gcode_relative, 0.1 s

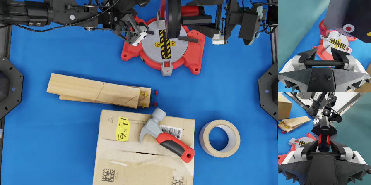R 178 -131 189, 11 98 -18, 72 5 69, 44. L 197 7 116, 39 -56 -73, -82 -57 0, 53. Camera -178 7 784, 23 0 -97, 2 -100 1

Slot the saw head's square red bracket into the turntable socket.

T1 G91 G1 X0.0 Y0.1 Z-1.9 A0.0 B0.0 C0.0 S19.8
T2 G91 G1 X0.0 Y0.0 Z0.0 A0.0 B0.0 C0.0 S54.0
